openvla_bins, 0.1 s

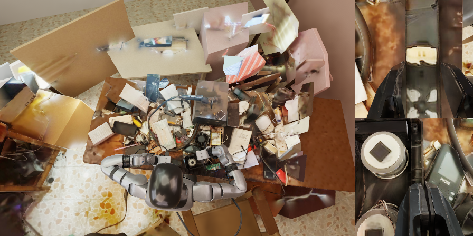R 116 217 1041, -66 25 71, -23 -96 13, 3. L -64 262 1031, 57 28 77, -5 95 -31, 37. Camera 1096, 1 -31 -95

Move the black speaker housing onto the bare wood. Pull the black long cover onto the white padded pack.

128 128 128 128 128 128 0 127 125 125 128 129 129 0
